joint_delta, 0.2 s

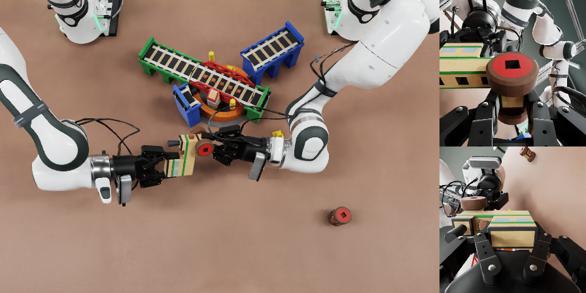R joints -15 50 40 -94 54 125 -65, 604 -119 171, -17 92 -34, 54 -20 -81, 64. L joints -10 55 -23 -91 -98 106 92, 546 -33 210, -12 -98 18, -54 22 81, 32. Camera 859 22 1059, -33 -1 -94, 0 100 -1

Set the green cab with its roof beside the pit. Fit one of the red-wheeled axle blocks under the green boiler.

R498500500500501502498460 L500506497507495502503468
